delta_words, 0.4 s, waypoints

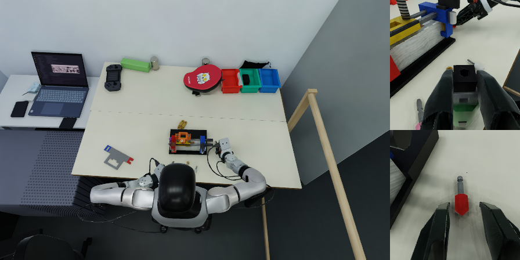R 161 1102 492, -24 61 75, 95 1 30, 28. L -73 1037 342, 82 25 52, 54 0 -84, 20. Camera 1126, 2 88 48, 100 -2 0

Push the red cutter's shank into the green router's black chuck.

R left 4 down 11 away 6 ccw 1 close 1 L right 0 close 20
